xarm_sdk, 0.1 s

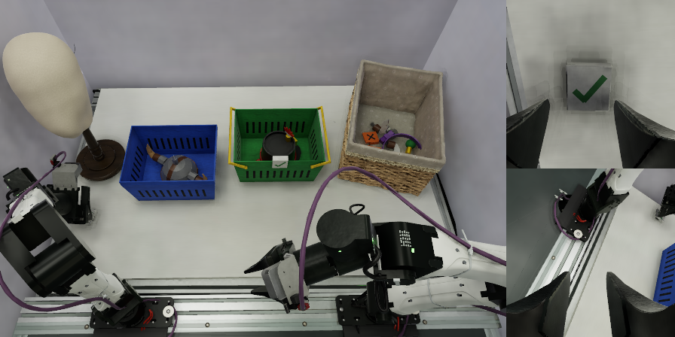R -5 4 319, -22 91 -35, 85 36 39, 34. L 256 493 38, 51 -2 -86, -5 -100 -1, 60. Camera -162 3 941, 53 0 -85, -1 -100 0
right.set_servo_cartesian([-4.9, 3.5, 318.6, 131.9, -58.6, 156.3])
right.set_gripper_position(295)
left.set_servo_cartesian([255.7, 492.8, 37.9, -179.7, -30.9, -3.0])
left.set_gripper_position(526)

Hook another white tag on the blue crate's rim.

right.set_servo_cartesian([-4.8, 3.6, 318.6, 131.8, -58.6, 156.3])
right.set_gripper_position(302)
left.set_servo_cartesian([252.7, 489.1, 19.0, -180.2, -29.2, -2.6])
left.set_gripper_position(537)
